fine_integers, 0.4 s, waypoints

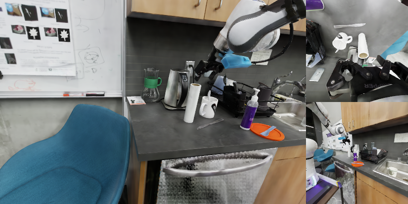R 581 -46 240, 44 -5 -90, 9 100 -1, 88. Camera 105 572 410, 75 -54 -38, -55 -83 8
58105,-4581,23953,1161,26854,-438,8835

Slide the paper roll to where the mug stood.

59514,-4015,23448,1025,27043,-288,8843
